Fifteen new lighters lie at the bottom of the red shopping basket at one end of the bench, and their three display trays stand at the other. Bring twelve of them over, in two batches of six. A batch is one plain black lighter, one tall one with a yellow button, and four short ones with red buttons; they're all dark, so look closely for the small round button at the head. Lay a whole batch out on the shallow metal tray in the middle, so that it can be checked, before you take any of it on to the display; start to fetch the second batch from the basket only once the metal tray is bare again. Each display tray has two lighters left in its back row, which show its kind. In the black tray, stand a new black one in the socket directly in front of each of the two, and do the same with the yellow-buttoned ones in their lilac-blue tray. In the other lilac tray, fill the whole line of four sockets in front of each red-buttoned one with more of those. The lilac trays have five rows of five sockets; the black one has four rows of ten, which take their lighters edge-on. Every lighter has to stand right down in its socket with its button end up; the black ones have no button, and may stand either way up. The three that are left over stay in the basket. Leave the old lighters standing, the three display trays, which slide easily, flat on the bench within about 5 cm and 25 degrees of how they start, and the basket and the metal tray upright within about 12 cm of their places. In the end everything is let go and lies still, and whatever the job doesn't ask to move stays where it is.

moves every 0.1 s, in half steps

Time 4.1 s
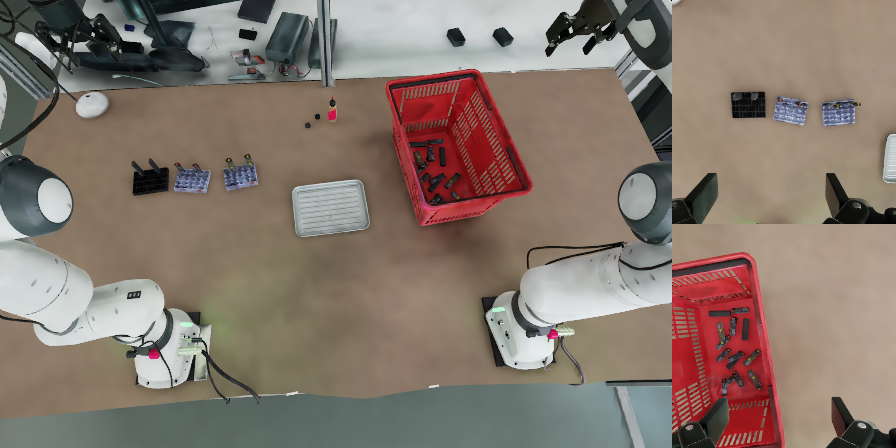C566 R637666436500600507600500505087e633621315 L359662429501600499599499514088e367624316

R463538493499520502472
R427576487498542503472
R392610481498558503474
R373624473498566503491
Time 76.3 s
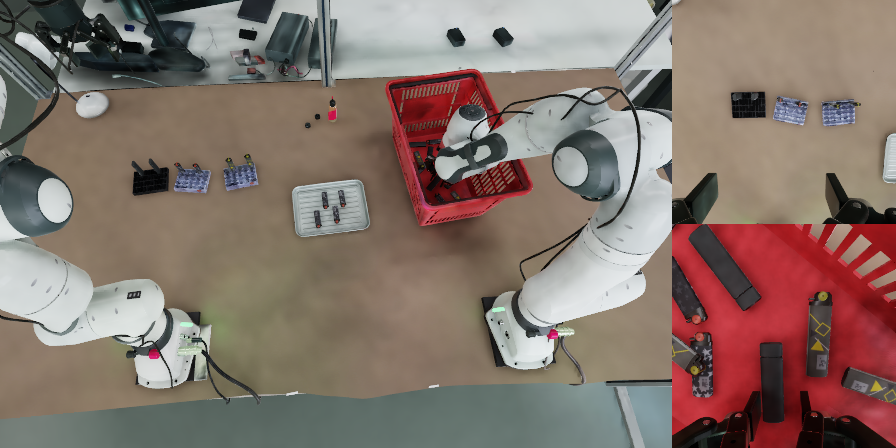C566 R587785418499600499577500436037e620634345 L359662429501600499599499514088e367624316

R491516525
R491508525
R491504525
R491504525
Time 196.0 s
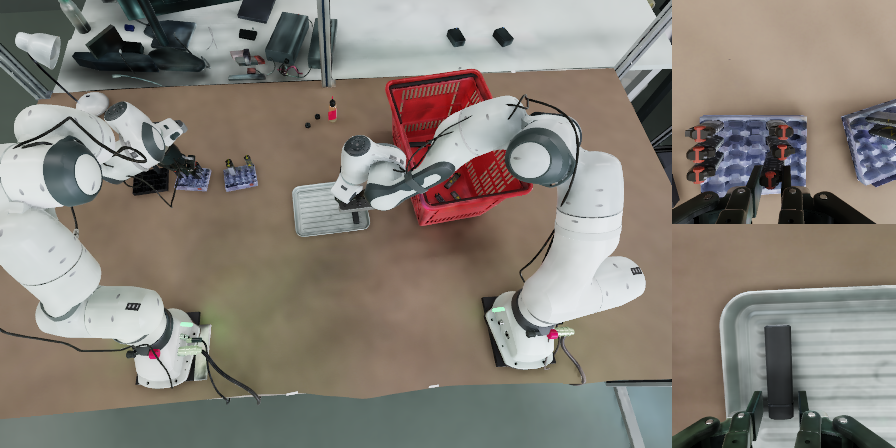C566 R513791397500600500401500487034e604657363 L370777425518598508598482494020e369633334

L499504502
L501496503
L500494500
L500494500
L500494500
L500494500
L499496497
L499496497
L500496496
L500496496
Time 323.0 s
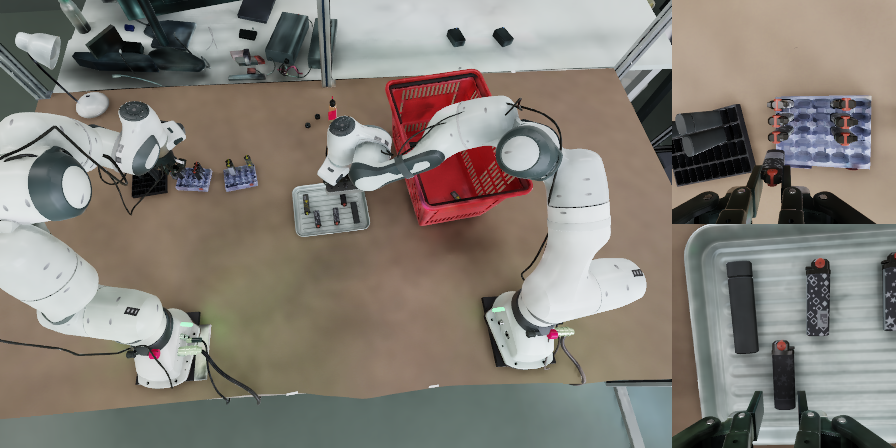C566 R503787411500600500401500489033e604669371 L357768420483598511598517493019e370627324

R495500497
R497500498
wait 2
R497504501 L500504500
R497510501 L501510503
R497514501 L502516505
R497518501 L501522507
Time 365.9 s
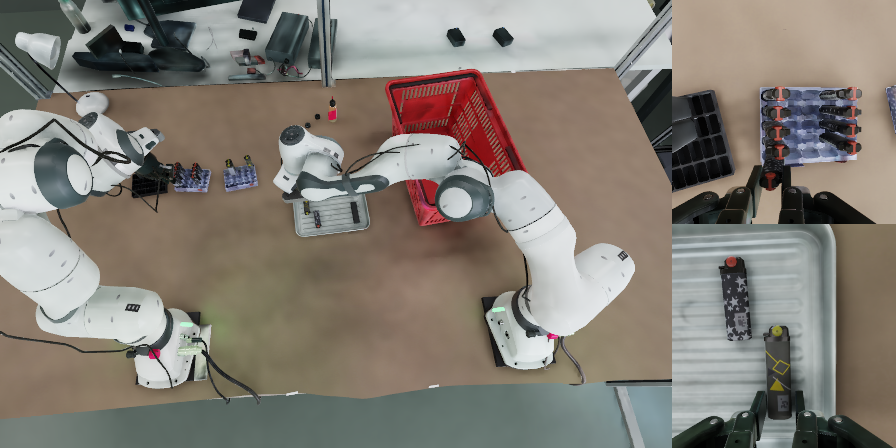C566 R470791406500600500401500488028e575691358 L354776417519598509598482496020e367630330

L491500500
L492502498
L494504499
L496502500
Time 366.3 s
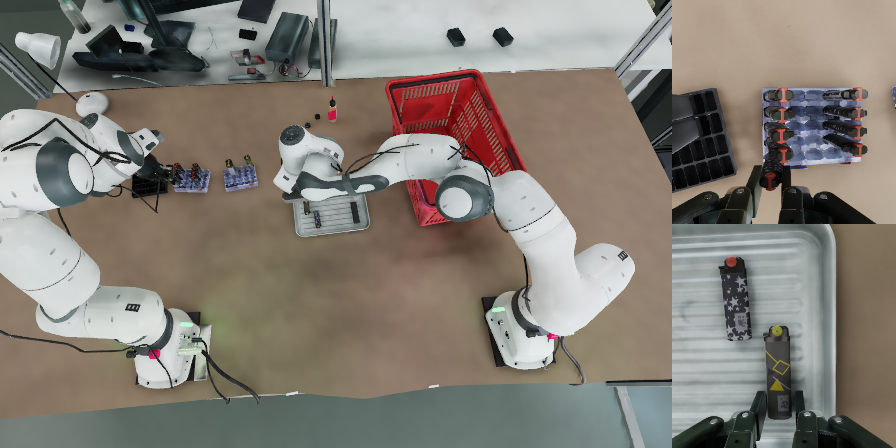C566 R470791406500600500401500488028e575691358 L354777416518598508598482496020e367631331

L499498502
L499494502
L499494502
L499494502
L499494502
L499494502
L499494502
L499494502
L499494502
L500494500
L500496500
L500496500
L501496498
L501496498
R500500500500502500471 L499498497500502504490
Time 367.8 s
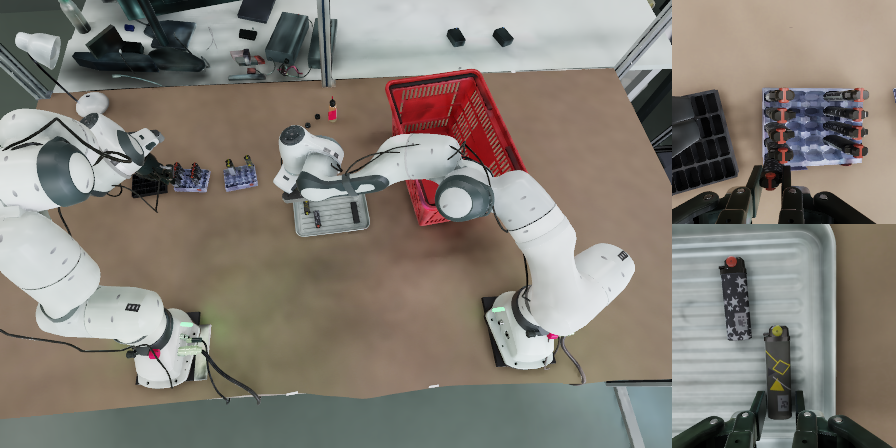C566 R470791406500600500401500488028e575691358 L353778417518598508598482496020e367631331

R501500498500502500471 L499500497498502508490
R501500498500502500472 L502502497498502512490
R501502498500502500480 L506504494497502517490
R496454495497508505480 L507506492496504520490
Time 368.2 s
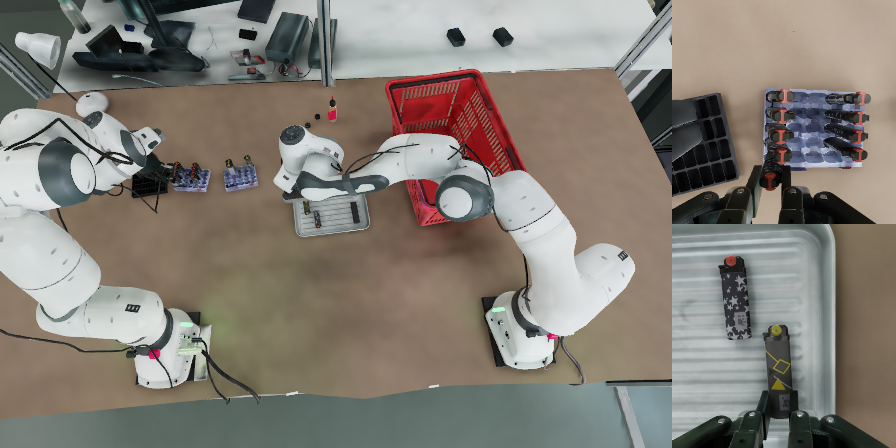C566 R470791407500600500401500488019e575691358 L354777418514599508599486497020e368631331

R490406494495514509480 L509508489495504522490
R480368491487532523490 L508510486495504522490
R477348487482546533490 L506512485496504520490
R479350484473556540490 L503514486496504516490
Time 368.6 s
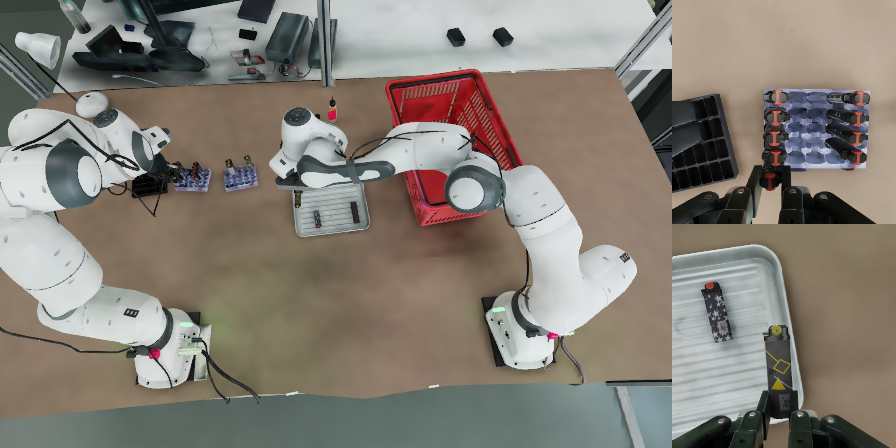C566 R464774407486599493401487506019e579684360 L355777418506600507600494497020e370631331

R487364482467558539490 L502514485497504514490
R492382477461558538490 L496514486496504511490
R489394475457558536490 L494514485497504510490
R487406474454556534490 L493512487498504508514
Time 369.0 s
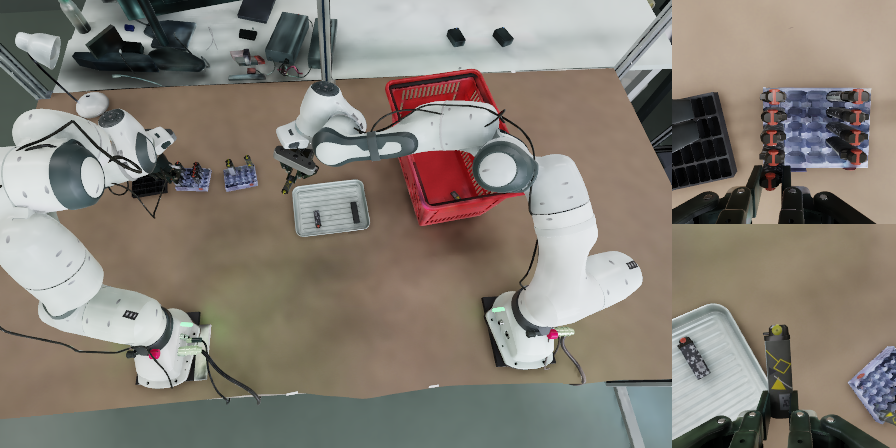C566 R461756406462591482413472541019e591674366 L356778418503600507600497498020e372631331

R485412473452554533490 L493512487498504508512
R486420476449552531490 L493510487496504507512
R487426479444550531490 L495510488496504507505
R490434481441546529490 L498494492497504505500
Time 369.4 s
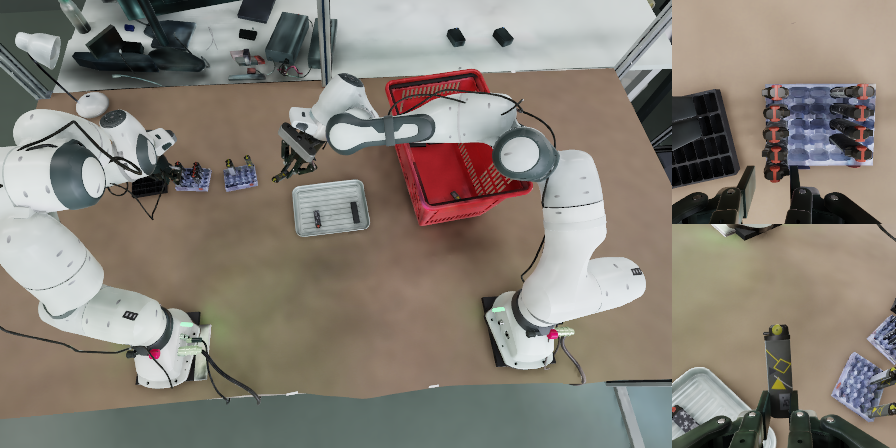C566 R458745404442576472433475570019e601671370 L355778417501600506600499497032e372631331

R488440484436544529490 L498476495
R485452485432542531490 L500440496
R483460489428540531490 L502408497
R484472491448528524490 L542376487504510493515
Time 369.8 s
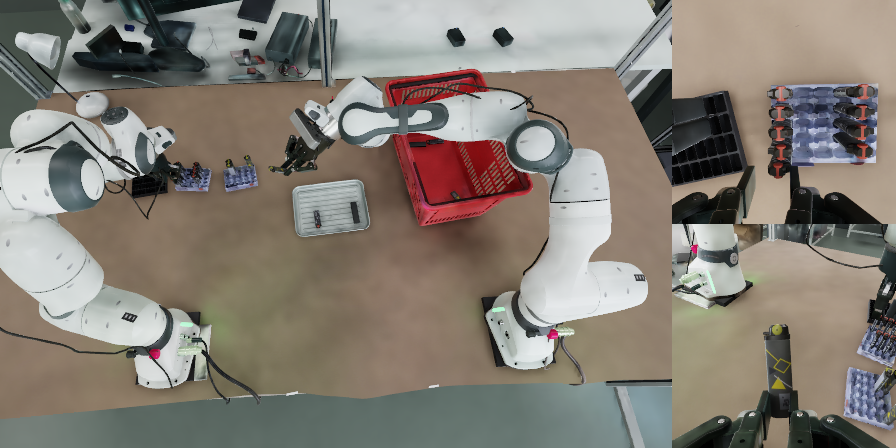C566 R458739402427558464452494587019e609674375 L355774418498600506600502495032e372629328

R486480497468516517490 L581358474509518489515
R486480497484508512490 L621360459513532484514
R484476496492504510490 L647374442516542484500
R484476496496502507490 L657388431517550482500
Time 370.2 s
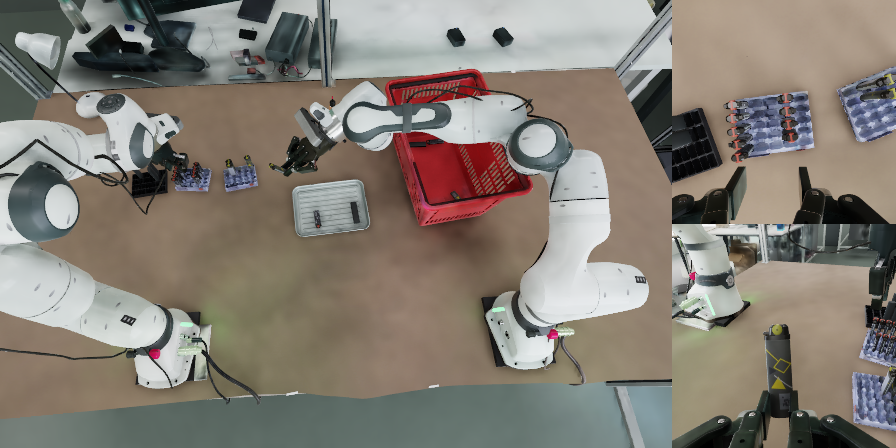C566 R457739402424552462456501590019e612678377 L371757416505599512598498481047e370623312

R488478498499502506490 L655396430519554483500
R491484500499502506490 L651398433521556482500
R495494502 L651398437522556480500
L654396441523554479500
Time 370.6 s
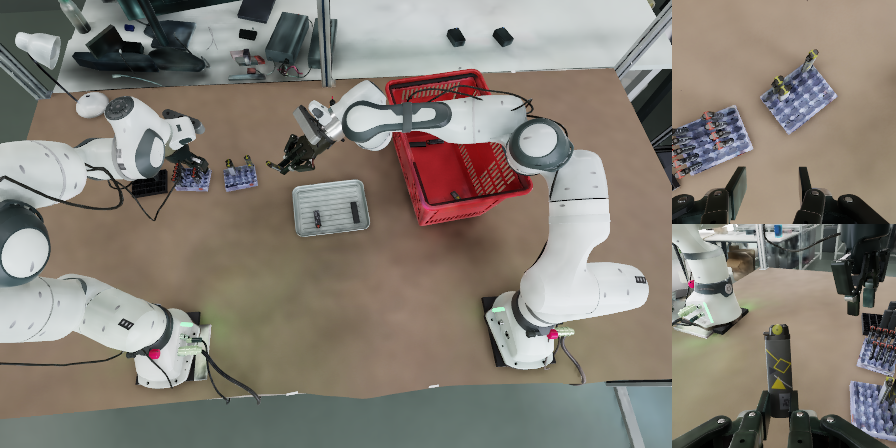C566 R456736402422550462457500590019e612678377 L394744409515597519589495455047e366620297

R502504501 L655396444523554479500
L654396446524554477500
L653396447524554477500
L650398448523554479500
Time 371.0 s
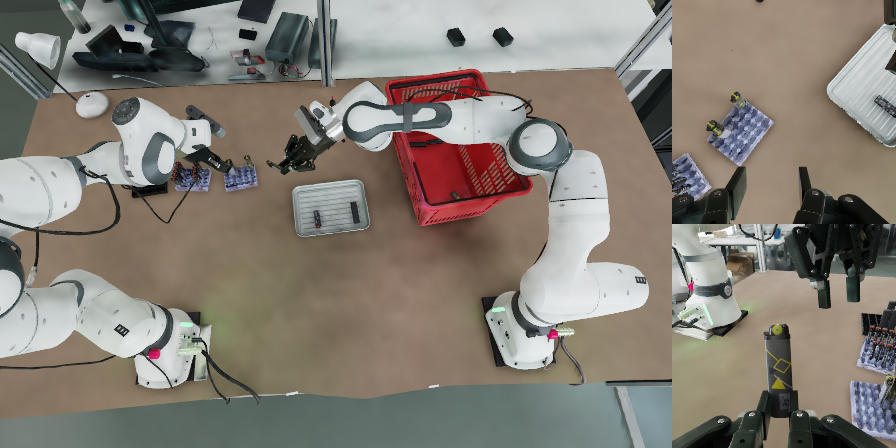C566 R456737402421549462457501590019e612679377 L414733404527594523576494435047e362620288

L647400449525554480500
L638408453525554480500
L631414458526556478500
L613448473520544481500
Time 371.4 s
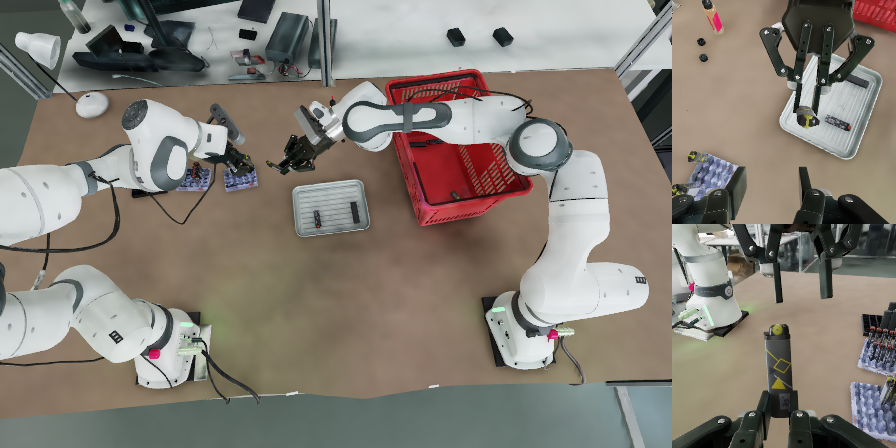C566 R456737402421549462457501590019e612679377 L438721397541588524554498416047e358621285

L598478488513532484500
L574508502509520489500
L558530516506512494500
L542536523502506497500
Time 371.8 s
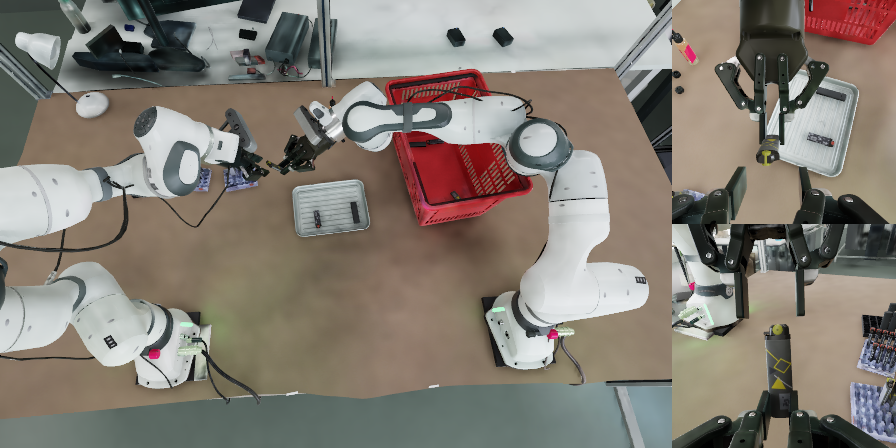C566 R456737402421549462456500590019e612679377 L448723395548585523545499411047e359621289

L534532526
L525514525
L521500521
L515490518503504495500
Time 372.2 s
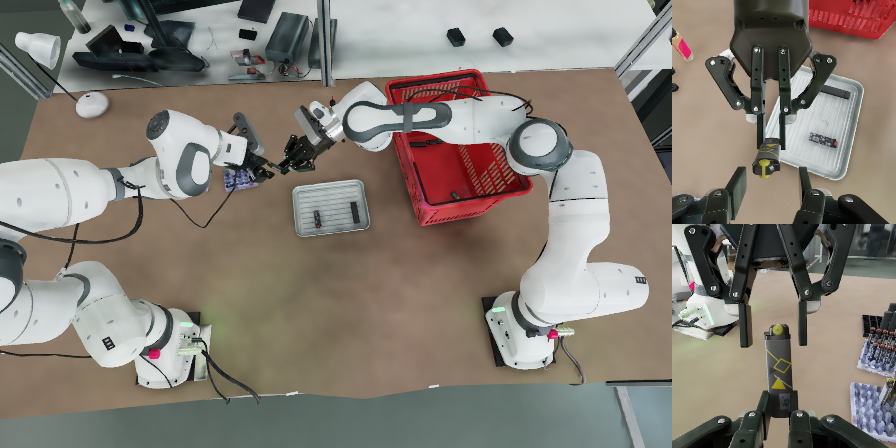C566 R456737402421549462456500590019e612679377 L450727396547585523545499411047e363620293

L514486512503504495500
L512486511503504495500
L513486510503502495500
L511490509
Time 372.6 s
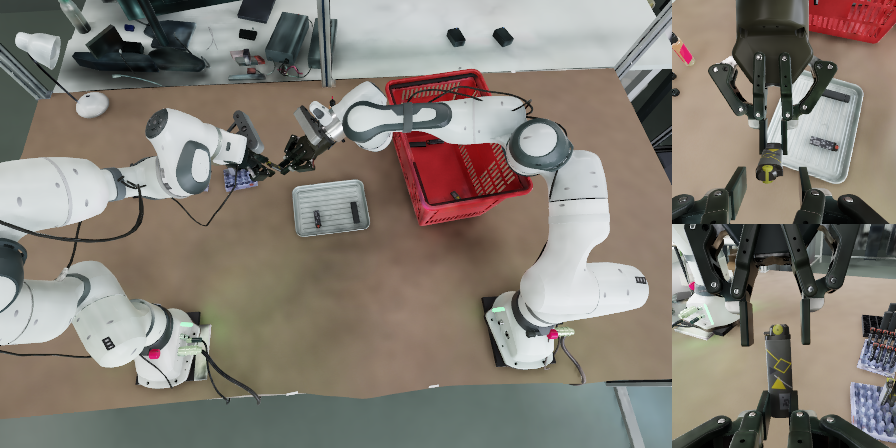C566 R456737402421549462456500590019e612679377 L450726397548584523544500410047e364620293

L508494507
L505498503
hold
hold
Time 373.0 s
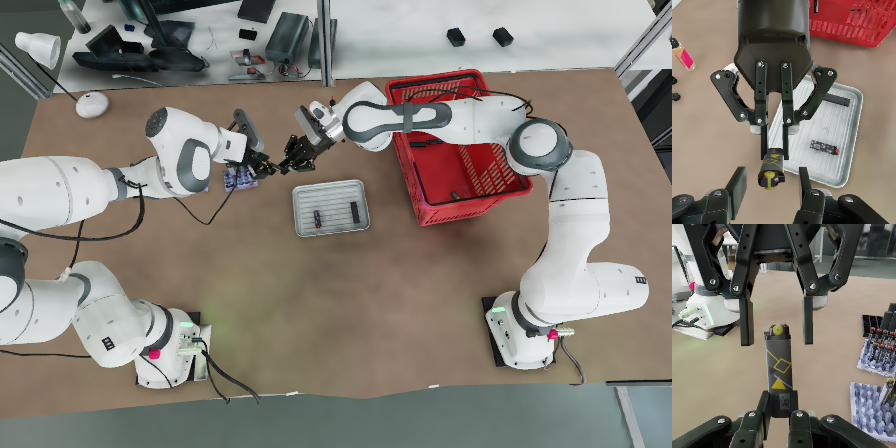C566 R456737402421549462456500590019e612679377 L451725398549584524544500410047e364620293

hold
hold
hold
hold
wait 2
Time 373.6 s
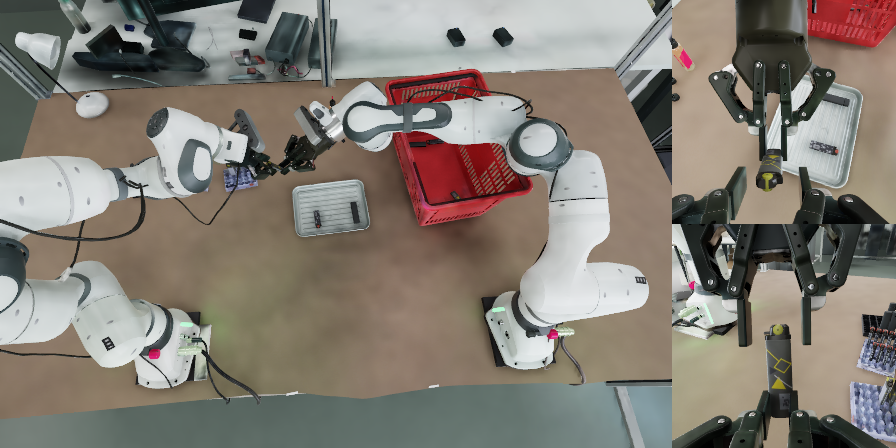C566 R456737402422549462456500590019e612679377 L452726398549584524544500410047e364620294

L498498499500500500460
L499498497500500500460
L499498497500500500460
L498498499500500500471
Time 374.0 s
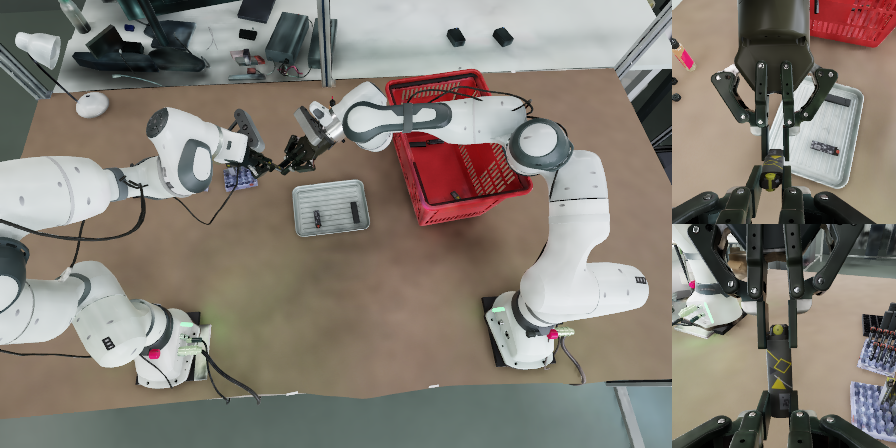C566 R456737402422549462456500590019e612679377 L451725398549584524544500410020e364620294

L500498496498500499480
L500498496498500499480
R500500500498500499516 L500498496498500499480
R500500500498500499516 L500498496
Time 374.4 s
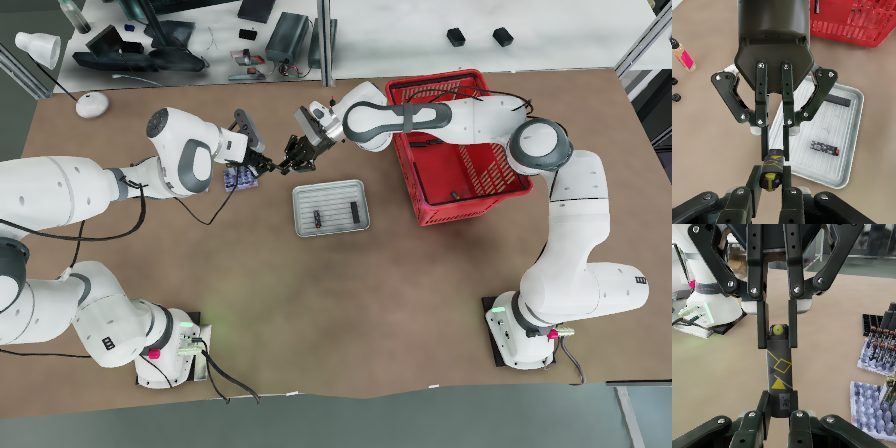C566 R456737402422549462456500590023e612679377 L452725398549584524544500410020e365620293

R516490509498500499516 L482516515492478507490
R531480515498500499508 L463532534486454513490
R543512505520490493500 L445548550481436522490
R549548486543478485500 L437556564481428526490
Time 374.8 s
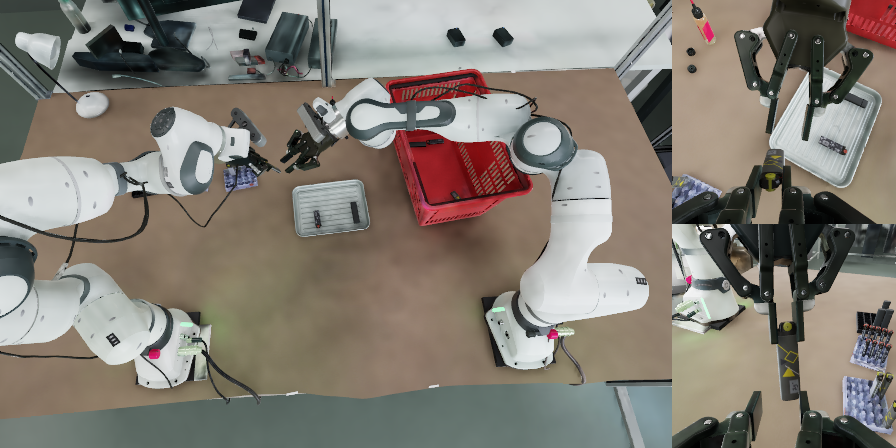C566 R459737405423552464456496590035e613677377 L447729401539588527562496422020e368620294

R551580466558464477500 L439558569481426526490
R548596455566458472500 L440558572479424525490
R544600458567454471500 L441558570479424525490
R540598461567450471500 L438556571478424527490
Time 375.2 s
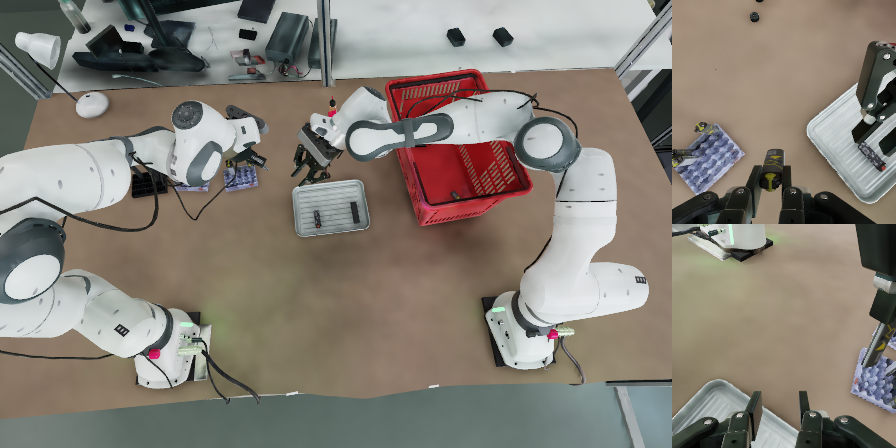C566 R466750400436570469440479577035e613671375 L439736408520594528585497448020e374621299

R537592466565446470500 L441554570478424527490
R536588468561442468500 L441552570478424527490
R535582469556440465500 L445550570480424528490
R535578469551436462500 L448552569480424528490
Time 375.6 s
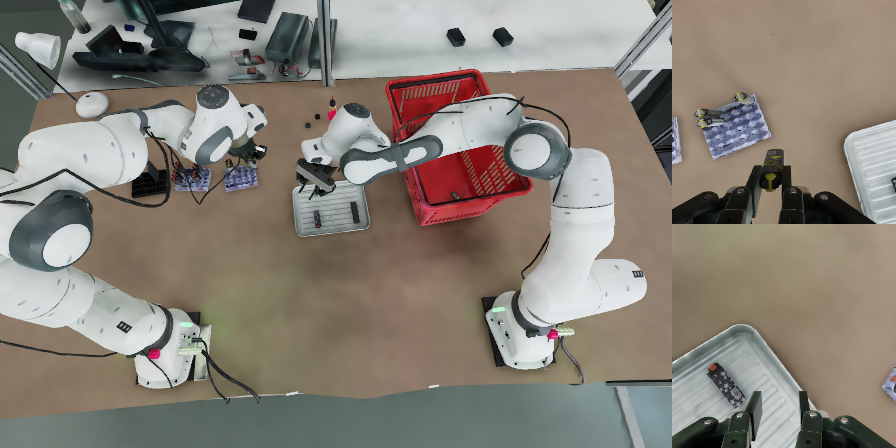C566 R473767395458589481416470545035e604665369 L431744416498598517599504490020e381624312

R533570473546434459500 L452556567482430529490
R529564477542432457500 L452560570484436528490
R522558485539432455500 L453568572492458523490
R514554487535430453500 L455574573499476518490
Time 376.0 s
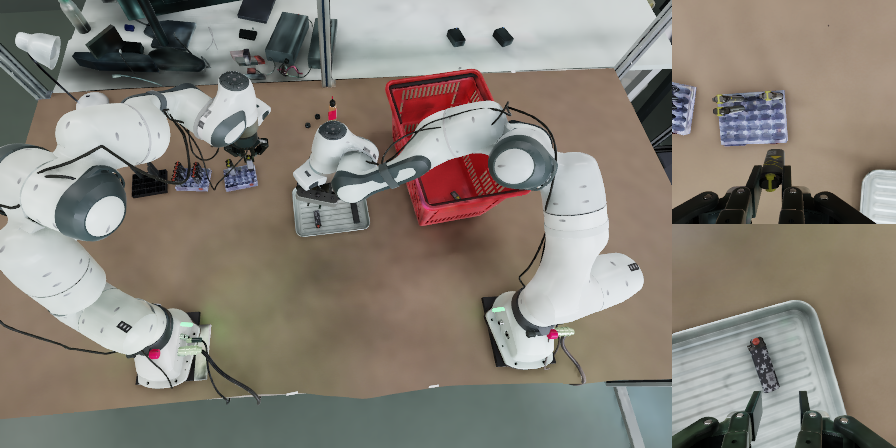C566 R479777392483598492402484510035e595664363 L427753423487599505598512518020e387630326

R508552490524442461500 L459570566501490514490
R500554491516454468500 L464564558504494514490
R495552493508472482500 L470546550506498510490
R493556496501482489500 L476534544509498509490
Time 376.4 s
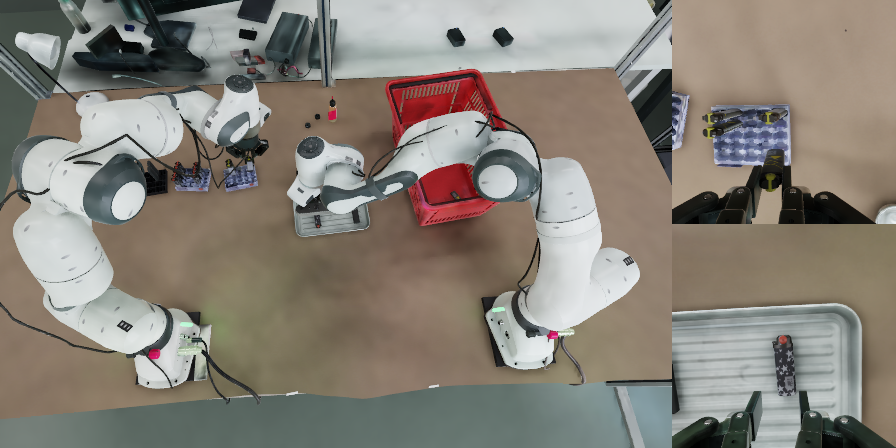C566 R481782391498600502401498489035e587665359 L425763428485599502597514521020e390635334

R491548495497490494500 L479516534509500509490
R489538496495492497500 L477504529509500509490
R483528493497492498500 L477498524507500508490
R482522492497492498500 L478496522507500508490
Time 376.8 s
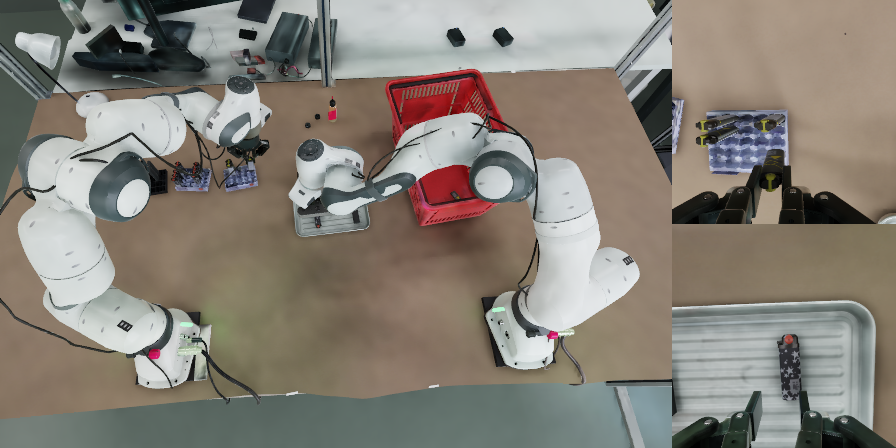C566 R482785392500600502401500488035e586667359 L425765429485599503597514521020e390637336

R483520490497492498500 L478498520506500510490
R481520489497494498500 L478498520506500510490
R483520489497494498500 L480500516505500507490
R486514492 L487500511503500506490
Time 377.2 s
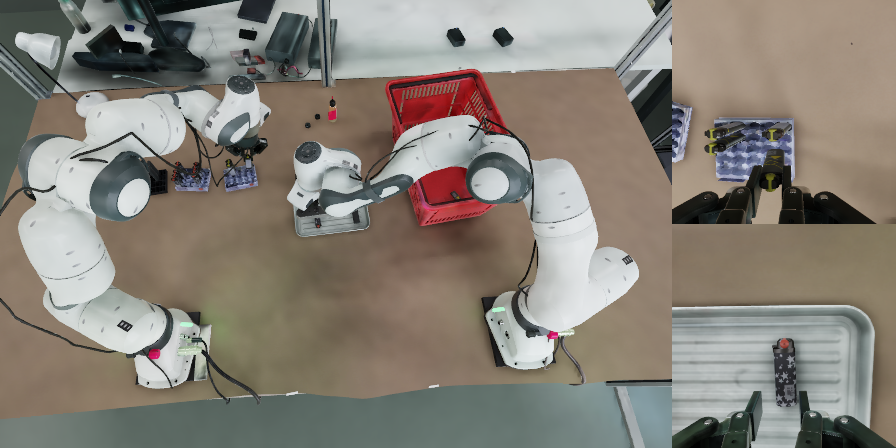C566 R481787390500600501401500485035e585669359 L422765431482598505596516521020e390637336

R493508496 L494502506
R497500501
R502494501
R503492499
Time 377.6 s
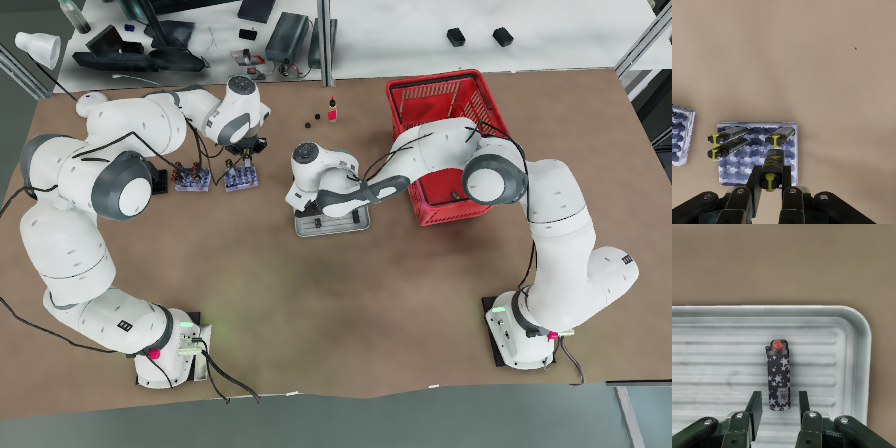C566 R480788390500600500401500485035e584671360 L422765432481598506596518521020e391637336

R504494497 L502498497
R505496498 L502498497
R507498499
R507498499
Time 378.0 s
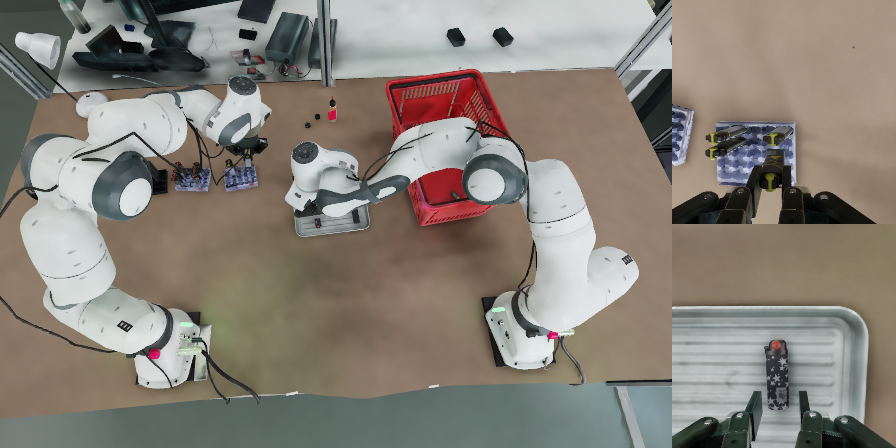C566 R479787390500600500401500485035e584671360 L422765432481598506596518521020e391637336

R507498499 L497498498
R506498497 L497498498
R505498496
R505498496
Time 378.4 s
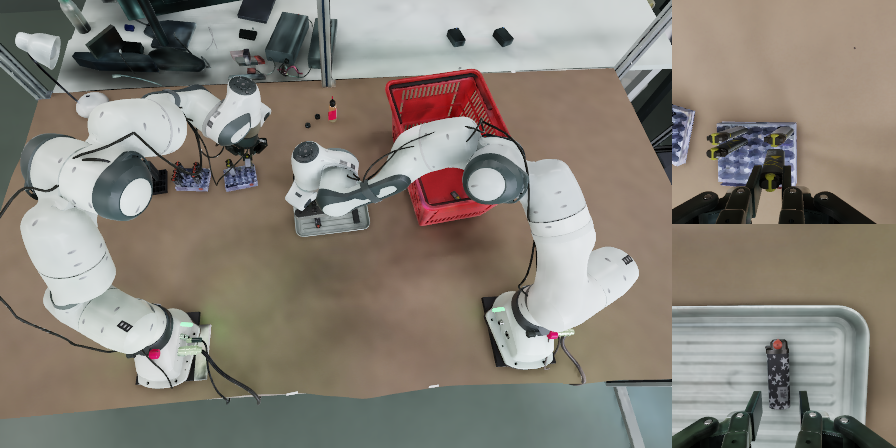C566 R480787390500600500401500485035e584671360 L422765432481598506596518521020e391637336

R504498497
R504498500
R503496502
R502496501
R502496501
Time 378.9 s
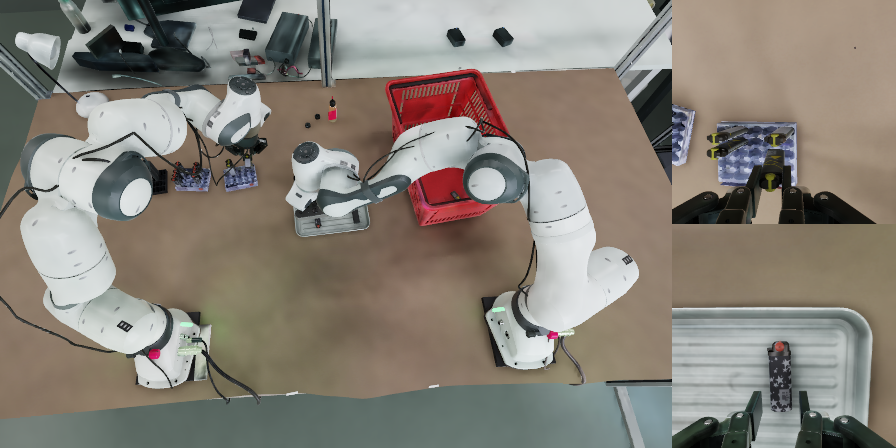C566 R480788390500600500401500485035e584671360 L422765432481598506596518521020e391637336

R500496500
hold
hold
hold
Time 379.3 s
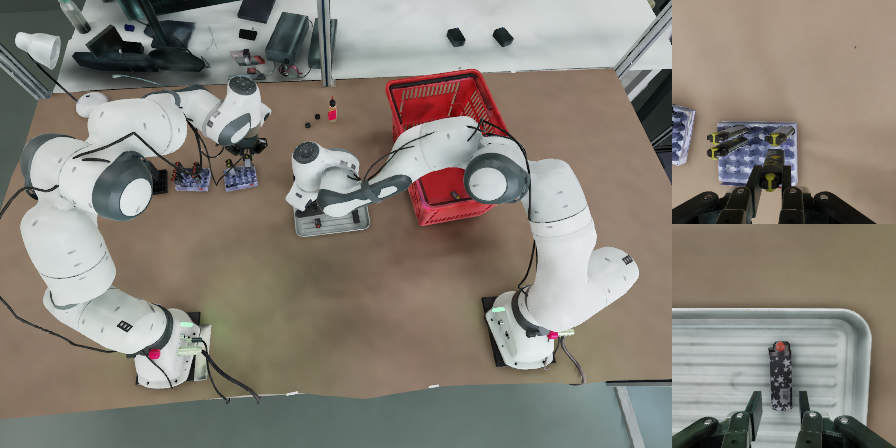C566 R480787390501600500401501484035e585671360 L422765432480598506596518521020e391637336

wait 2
R500506500 L501504503
R498512499 L500510504501498498490
R498516499 L500516509
R497522501 L499522511
R496522503 L499528511
R494524503 L501532510
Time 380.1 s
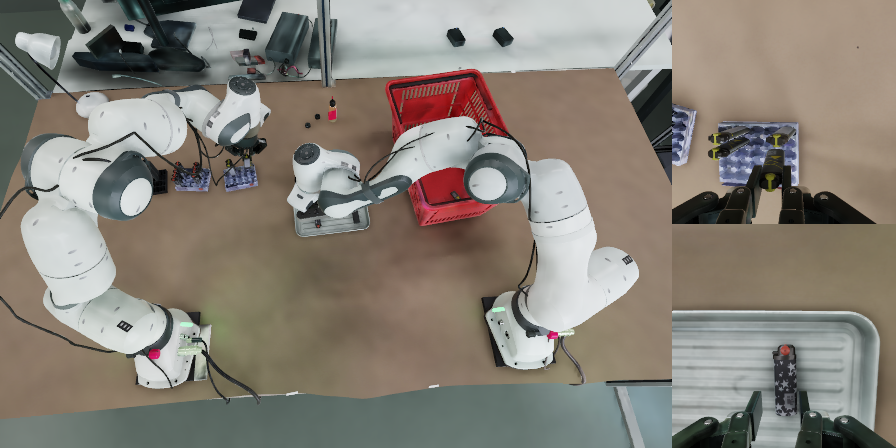C566 R481788390501600500401501484035e585671360 L421766432480598505596518522020e391638337

R490522501 L503532511
R487522502 L505530512
R487520502 L506526515
R486518501 L506524515
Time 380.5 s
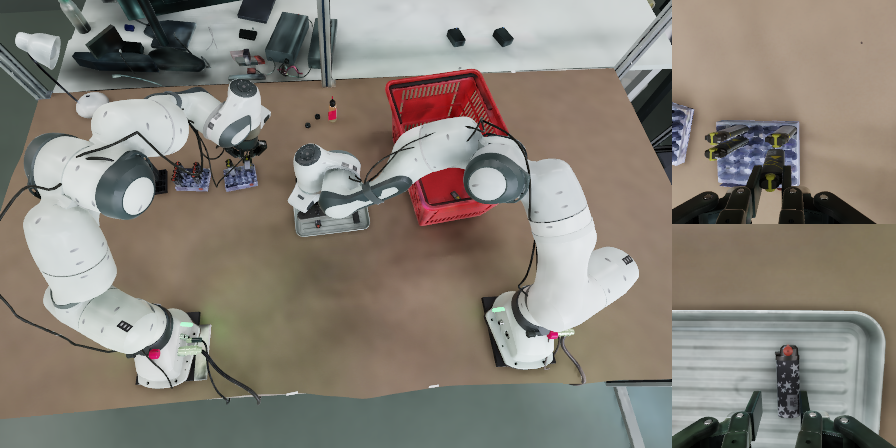C566 R482789390501600500401501484035e585671360 L421768431480598504596519522020e391638337

R486518501 L506522515
R486518501 L506520515
R486518501 L506520515
R487516499 L506522515
